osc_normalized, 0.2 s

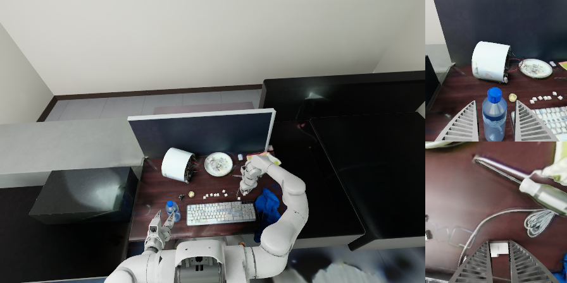R 525 -268 19, 7 3 -100, 22 -98 -1, 30. L 311 203 256, 86 -8 -50, -9 -100 0, 60. Camera -127 -43 1339, 65 -2 -76, -5 -100 -3

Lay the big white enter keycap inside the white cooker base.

[0.000, -0.005, -0.001, -0.007, -0.001, -0.008, 0.61, 0.000, 0.000, 0.000, 0.000, 0.000, 0.000, -0.03]
